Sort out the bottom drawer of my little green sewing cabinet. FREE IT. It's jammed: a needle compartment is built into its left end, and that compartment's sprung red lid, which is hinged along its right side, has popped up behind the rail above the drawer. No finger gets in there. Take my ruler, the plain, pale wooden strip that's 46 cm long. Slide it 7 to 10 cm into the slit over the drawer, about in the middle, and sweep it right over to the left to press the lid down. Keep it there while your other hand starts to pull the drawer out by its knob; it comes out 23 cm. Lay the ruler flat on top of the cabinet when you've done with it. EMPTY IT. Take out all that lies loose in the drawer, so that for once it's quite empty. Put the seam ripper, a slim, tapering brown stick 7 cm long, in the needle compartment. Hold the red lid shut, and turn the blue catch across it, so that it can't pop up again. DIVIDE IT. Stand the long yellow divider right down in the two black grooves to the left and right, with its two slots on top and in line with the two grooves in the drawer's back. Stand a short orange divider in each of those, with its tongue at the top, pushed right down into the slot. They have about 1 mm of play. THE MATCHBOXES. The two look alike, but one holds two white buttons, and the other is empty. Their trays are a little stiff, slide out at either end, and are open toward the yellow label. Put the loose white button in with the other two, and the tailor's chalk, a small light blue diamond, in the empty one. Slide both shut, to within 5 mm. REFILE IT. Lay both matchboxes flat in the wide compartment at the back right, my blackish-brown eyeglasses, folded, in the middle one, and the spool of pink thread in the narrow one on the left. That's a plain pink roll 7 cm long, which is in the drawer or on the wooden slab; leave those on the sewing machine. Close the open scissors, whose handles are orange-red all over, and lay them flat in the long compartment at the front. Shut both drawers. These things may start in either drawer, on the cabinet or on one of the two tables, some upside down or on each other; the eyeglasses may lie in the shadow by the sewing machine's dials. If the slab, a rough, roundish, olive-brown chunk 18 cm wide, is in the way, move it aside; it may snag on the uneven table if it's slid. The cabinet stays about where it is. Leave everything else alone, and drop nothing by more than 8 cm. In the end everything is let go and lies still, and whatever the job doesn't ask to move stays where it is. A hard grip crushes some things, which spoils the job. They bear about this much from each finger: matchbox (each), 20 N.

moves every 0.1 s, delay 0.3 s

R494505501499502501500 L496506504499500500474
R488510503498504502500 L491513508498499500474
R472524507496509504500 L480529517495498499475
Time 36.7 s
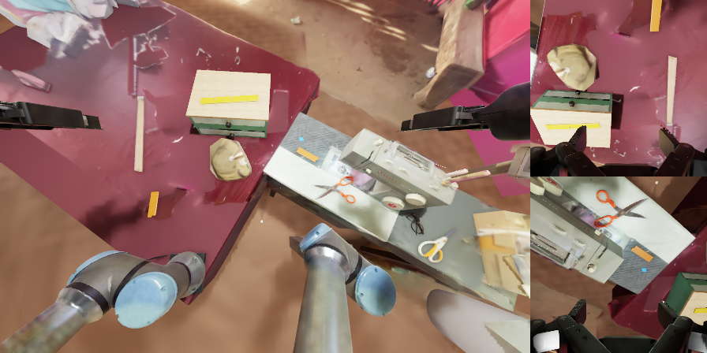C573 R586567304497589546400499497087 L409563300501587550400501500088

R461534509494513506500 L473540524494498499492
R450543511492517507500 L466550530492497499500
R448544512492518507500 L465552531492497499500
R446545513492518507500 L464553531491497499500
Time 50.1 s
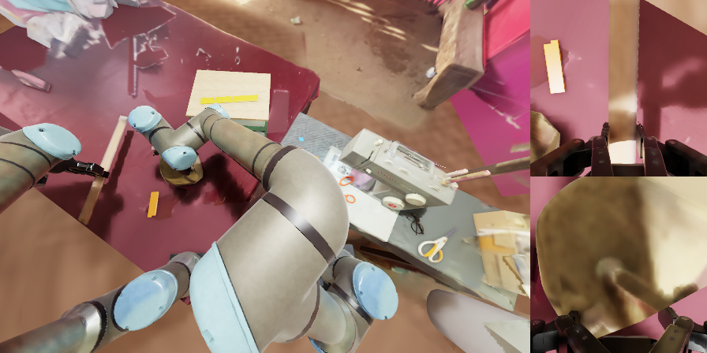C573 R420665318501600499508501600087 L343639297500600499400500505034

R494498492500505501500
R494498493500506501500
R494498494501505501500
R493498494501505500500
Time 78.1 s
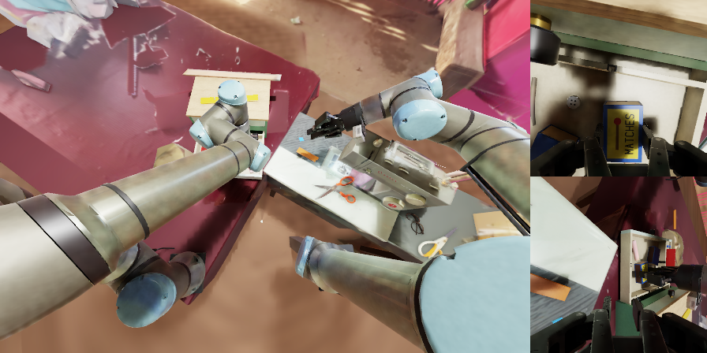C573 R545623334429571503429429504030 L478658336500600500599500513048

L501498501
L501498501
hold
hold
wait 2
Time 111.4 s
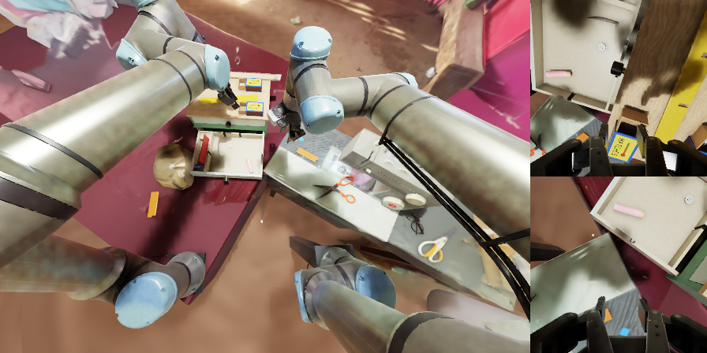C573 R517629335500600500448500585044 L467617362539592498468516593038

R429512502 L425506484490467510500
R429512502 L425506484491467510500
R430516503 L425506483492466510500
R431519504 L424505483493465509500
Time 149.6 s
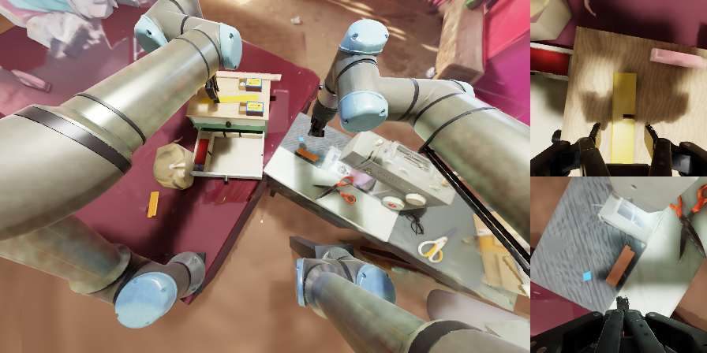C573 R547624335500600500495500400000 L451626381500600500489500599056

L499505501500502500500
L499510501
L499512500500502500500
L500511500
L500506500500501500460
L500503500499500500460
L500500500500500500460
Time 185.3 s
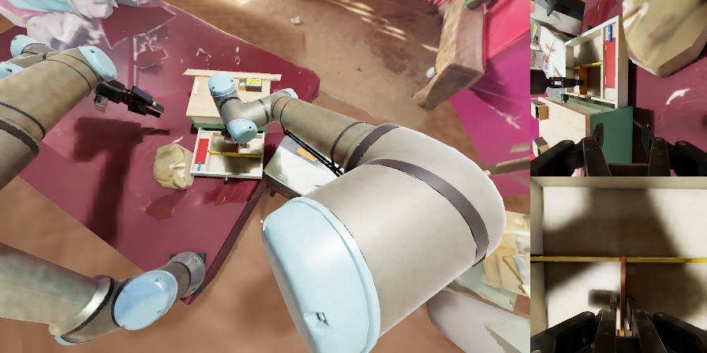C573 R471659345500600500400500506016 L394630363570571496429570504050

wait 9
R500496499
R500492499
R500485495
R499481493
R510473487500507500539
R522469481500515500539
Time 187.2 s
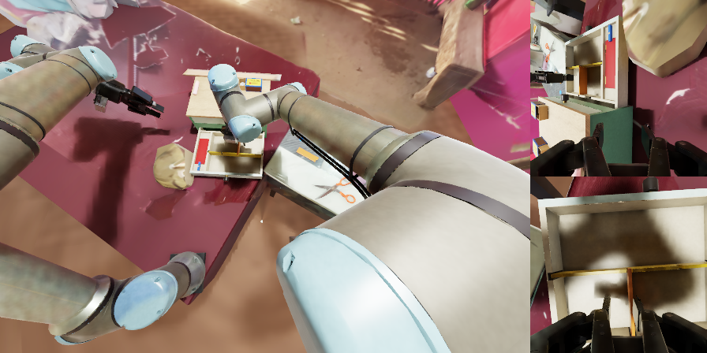C573 R479648338500600500403500523043 L394630363570571496429570504050

R572509494501547500500
R573509494501547500500
R573509494501546500500
R573508494500547501500
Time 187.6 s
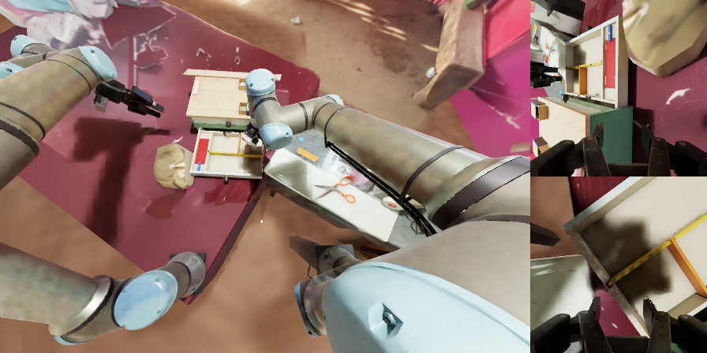C573 R506651335500600499433501574055 L394630363570571496429570504050

R572509493500547501500
R572509493500547500500
R570510493500545500500
R568510494500544500500
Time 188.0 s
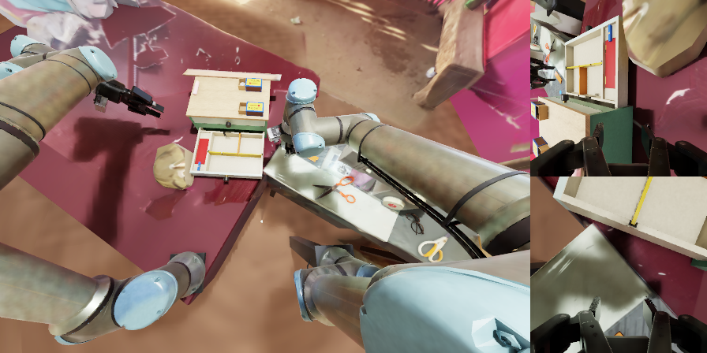C573 R532654332500600499486501599055 L394630363570571496429570504050

R557511495501537500500
R547512496501530500500
R526514498500516500500
R512515499500507500500
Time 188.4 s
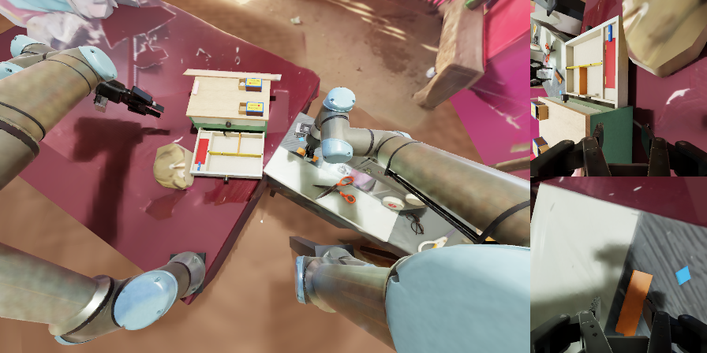C573 R554658330499600499535501594055 L394630363570571496429570504050

R500511500
R500505500
hold
hold
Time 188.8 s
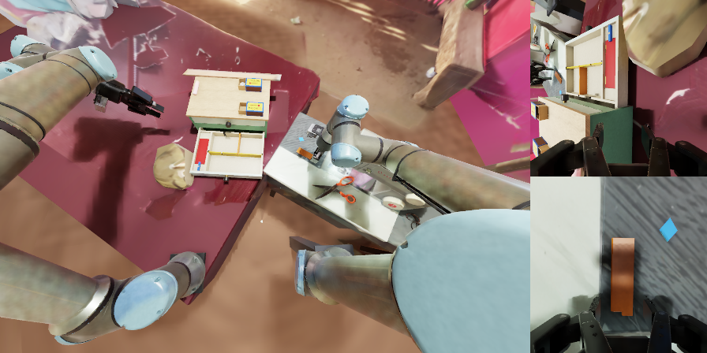C573 R563663329500600500553500585055 L394630363570571496429570504050

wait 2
R500505501
R500510502
R500512501
R500511499
R500507499500500500460
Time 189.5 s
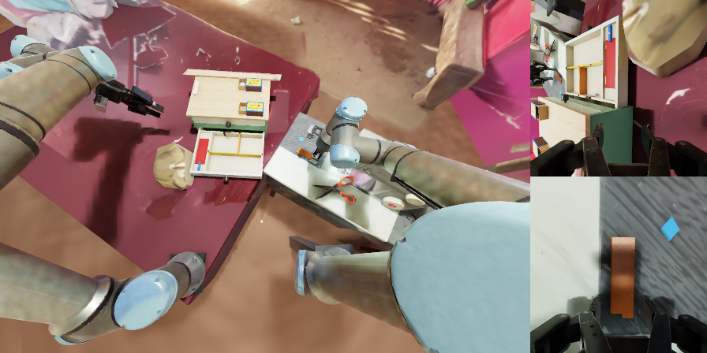C573 R563665329500600500553500585055 L394630363570571496429570504050

R500504499500500500460
R500501499500500500460
R500500499499500500461
R500499499499500500468
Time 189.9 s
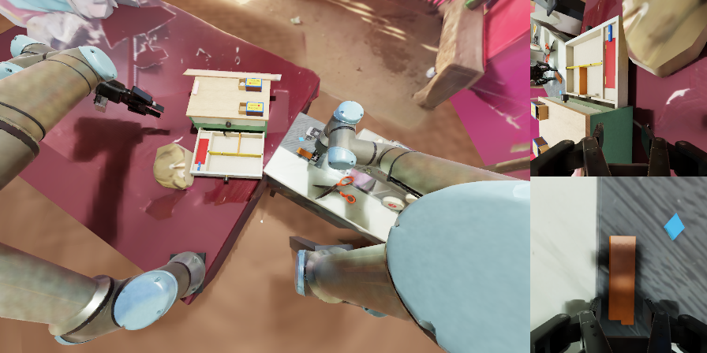C573 R563668329500600500553500585038 L394630363570571496429570504050

R500499499500500500468
R500500499500500500468
hold
hold
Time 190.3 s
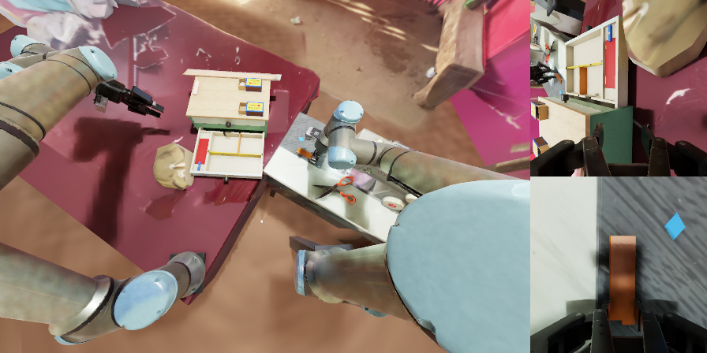C573 R563668329500600500553501585031 L394630363570571496429570504050

hold
hold
hold
hold
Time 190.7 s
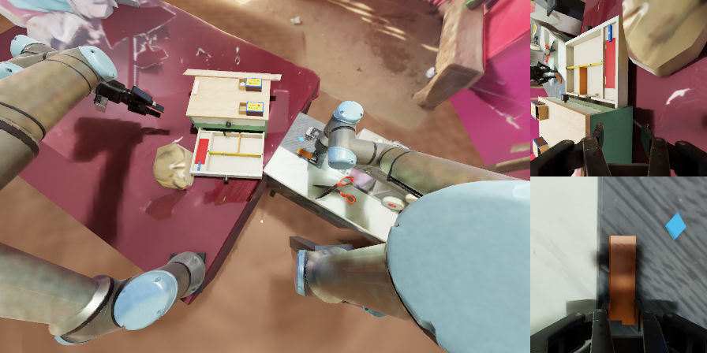C573 R563668329500600500553501585031 L394630363570571496429570504050

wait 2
R500496500 L504501496496496500476
R500492500 L508501493492491500476
R496484500500497501490 L520500483480480501477
R491478501501495502490 L528498477472471501494
R470476499502482507490 L536499470464464502500
R452479497503472511490 L537499469463462502500
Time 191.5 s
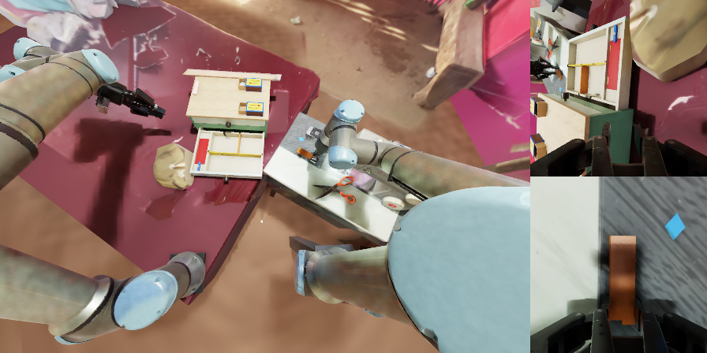C573 R563665329500600499553501585031 L396631360571571496429570489026

R436482496505461514490 L539500469461461502500
R432484496506460515490 L538499469461460502500
R429485495509458515490 L539500468461460502500
R429485495511459515490 L538499468461461502500
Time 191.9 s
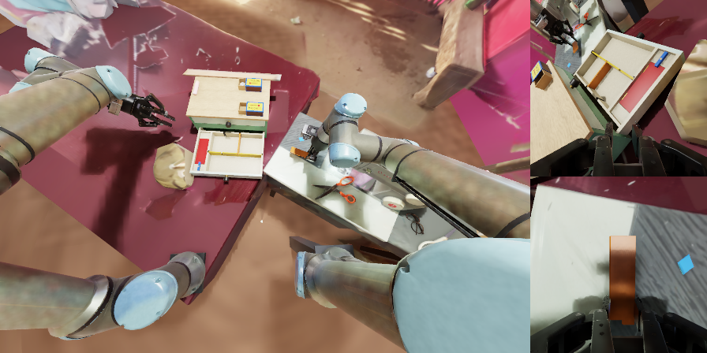C573 R549658328488599501524502597031 L410631349571571496448548429026

R429485495514459515490 L539499468461461501500
R429486494515460515490 L538499469461461501500
R429486494517461515490 L539500468461461502500
R430486494518461515490 L538500468461461502500
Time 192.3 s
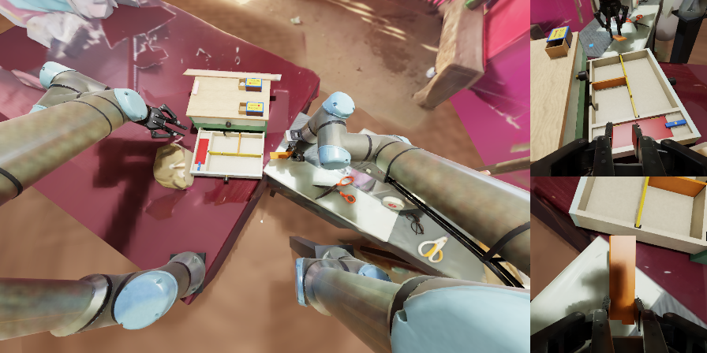C573 R523652326468595502472489596031 L424631338571570496492502400026

R429486495521462515490 L539500468461461502500
R429486495523463515490 L538500468461460502500
R432488495524467514490 L539501469462461502500
R436489494523469513490 L538501469462462502500
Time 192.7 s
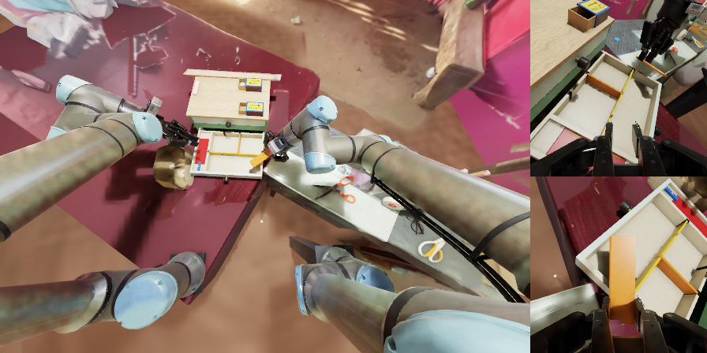C573 R497647324450586502436461566031 L438631326571570496540455420026

R447490496520475511490 L534502473467468502500
R455491496517480509490 L530502477472473501500
R471494498512487506490 L521506486484484501500
R480496498509491504490 L516508493492491500500
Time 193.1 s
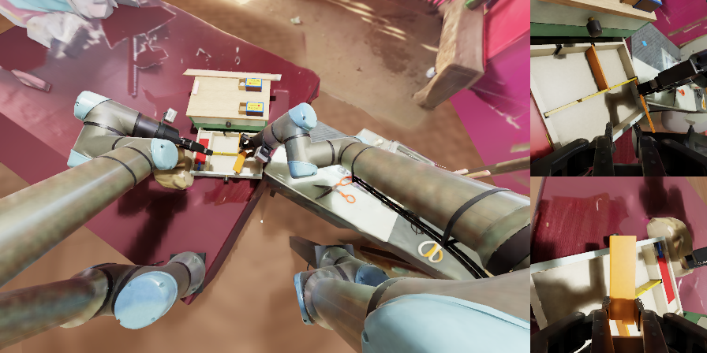C573 R474642322435576503427436522031 L452632315571571496568431475026

R492499500504496502490 L507506498
R495500500 L503503499
hold
hold
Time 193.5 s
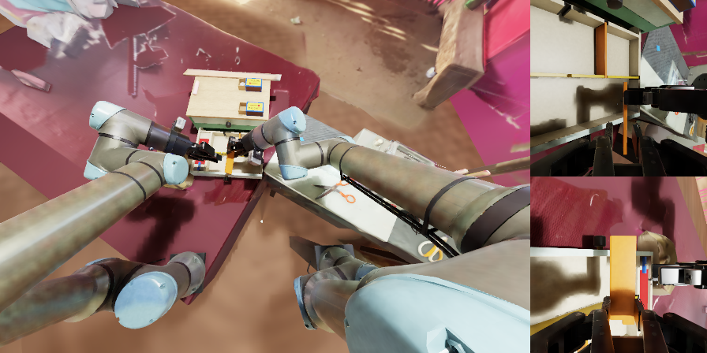C573 R465640322430571504429430503031 L459634311571571497571429497026

hold
L503503499
L507507499
L511512499
L513514499
L512512499
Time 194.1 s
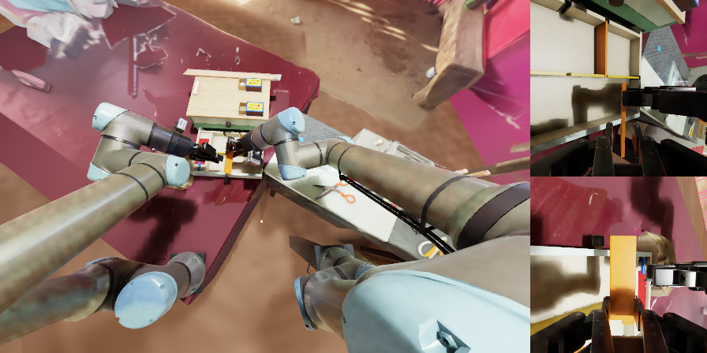C573 R465640322430571503429430504031 L459635311571571497570429497026

L510509499
L504505500500500500474
L502503499500500500474
L500501500500500500475
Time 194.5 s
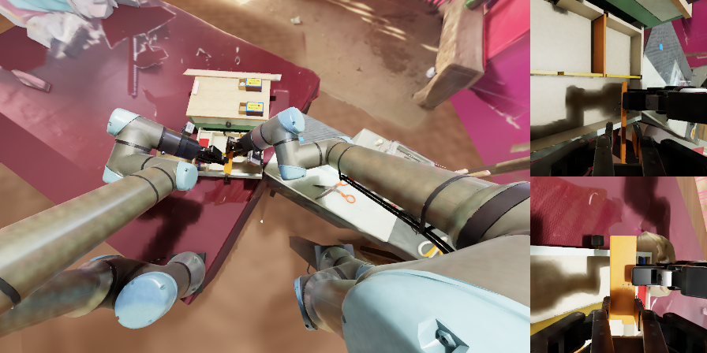C573 R465640322430571503429429504031 L464639311571570497570429497026

L500500499500500500491
L500500500500500501495
L500500500500500501495
L500501500500500500495
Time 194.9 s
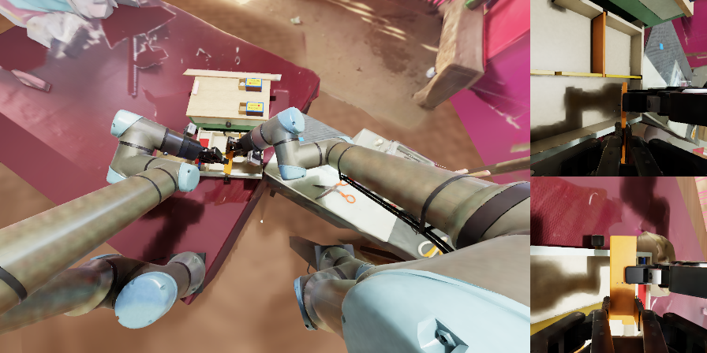C573 R465641322430571503429429504031 L464639311571570497570429497005

hold
hold
hold
hold
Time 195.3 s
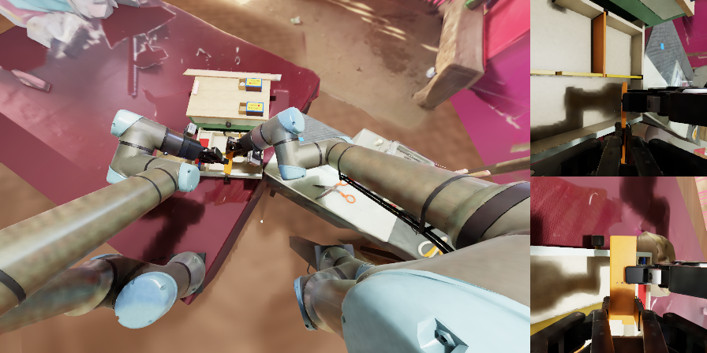C573 R465641322430571503429430504031 L464639311571571497570429496005

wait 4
R500500500500500500518
R500500499500500500519
R500500499500500500519
R501500500500500500513
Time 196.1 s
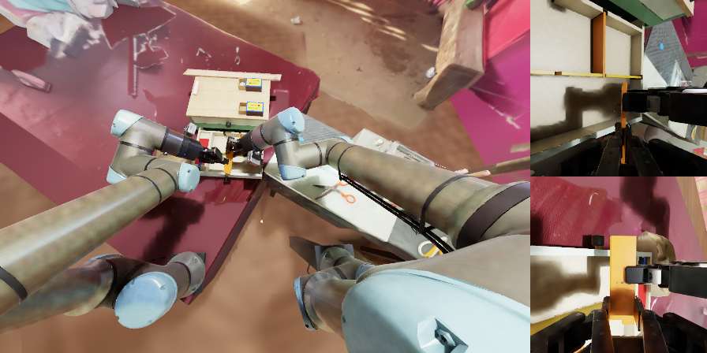C573 R465641322430571503429430504031 L464639311571571497570429496005

hold
hold
hold
hold
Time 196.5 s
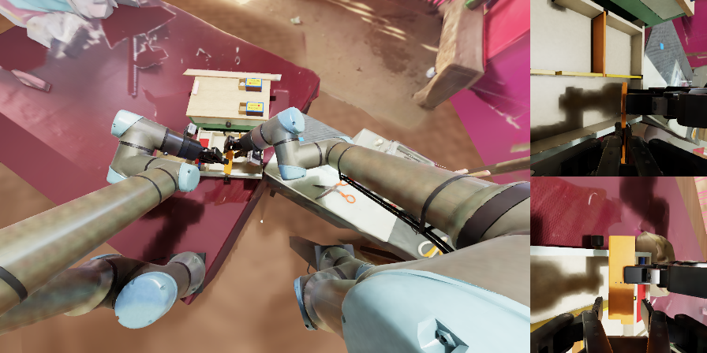C573 R465640322429571503429429504050 L464640311571571497570429497005

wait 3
R507493500
R514487499
R534480510 L499500502504505502495
R549480520 L498500504509510503495
R562482534 L497499511520522506495
R563487538 L496499515528530508495
R563490541 L495499519532538510495
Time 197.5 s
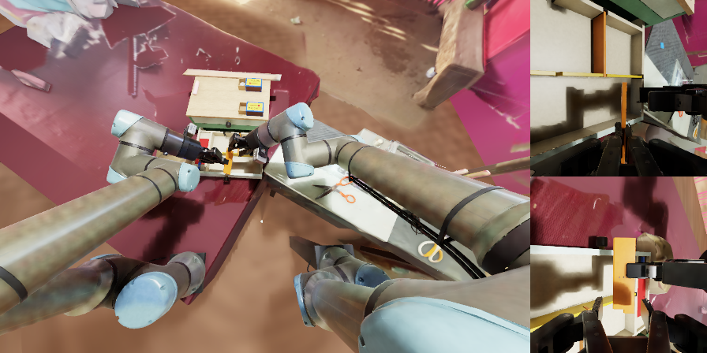C573 R476635324430571503429429504050 L464640311569572496572431490005

R563491541 L494500519532540511495
R563491541 L494499520530543511495
R564492541 L493500519529543511495
R558493537 L494499519527545511495
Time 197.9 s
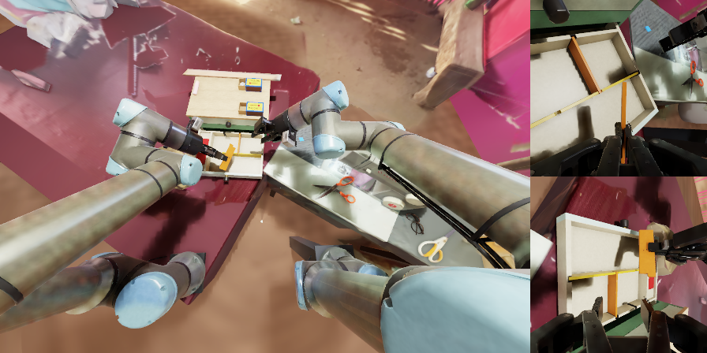C573 R499630338429571503429429504050 L462640317559581497562452438005

R552494534 L494500519525545511495
R536496523 L494500519523547512495
R525497516 L493500519521547512495
R510500506 L494500519519549512495
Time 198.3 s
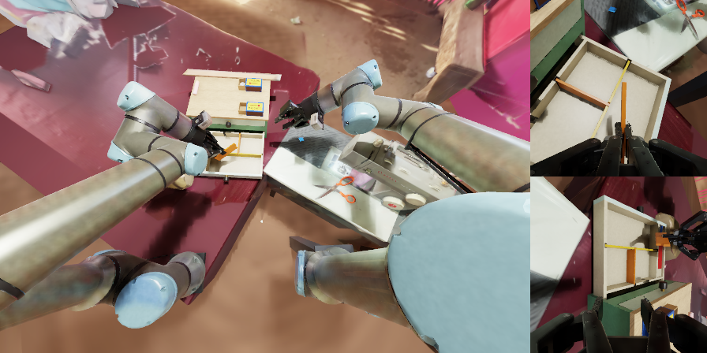C573 R520628352429571503429429504050 L459641324545589497519488403005

R504501504 L494500520517549511495
L494501520515550511495
L494501520513550512495
L494501520511551512495
